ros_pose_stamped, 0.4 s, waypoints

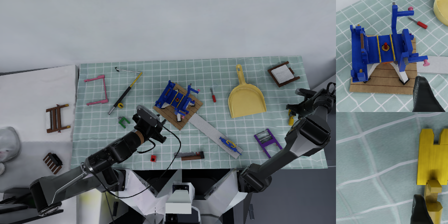R 298 -569 37, -2 1 -100, -28 -96 0, 35. L 211 70 290, 60 -49 -64, -63 -78 0, 26. Camera 0 -11 1062, 30 6 -95, 1 -100 -6
right_pose: {position: {x: 0.2980, y: -0.5690, z: 0.0370}, orientation: {x: -0.990, y: 0.142, z: 0.009, w: 0.003}}
right_gripper: {position: 0.0351}
left_pose: {position: {x: 0.2114, y: 0.0701, z: 0.2905}, orientation: {x: 0.854, y: -0.301, z: 0.401, w: 0.143}}
left_gripper: {position: 0.0264}

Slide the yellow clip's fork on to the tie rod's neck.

right_pose: {position: {x: 0.3075, y: -0.5685, z: 0.0247}, orientation: {x: -0.991, y: 0.137, z: 0.001, w: 0.001}}
right_gripper: {position: 0.0341}
left_pose: {position: {x: 0.2111, y: 0.0698, z: 0.2905}, orientation: {x: 0.854, y: -0.300, z: 0.400, w: 0.143}}
left_gripper: {position: 0.0276}
